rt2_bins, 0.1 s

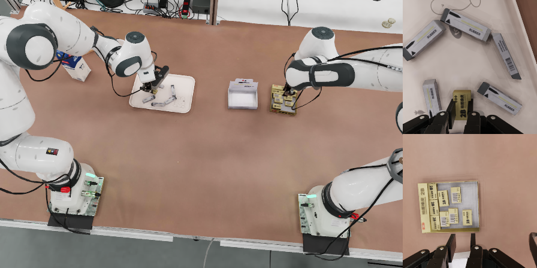R 451 -349 144, 0 0 -100, -99 10 0, 26. L 486 283 19, 0 0 -100, -92 40 0, 20. Camera -210 -8 1085, 41 2 -91, 9 -100 2

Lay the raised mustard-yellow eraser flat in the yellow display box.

0 128 128 128 128 128 128 179 128 128 128 128 128 128 254
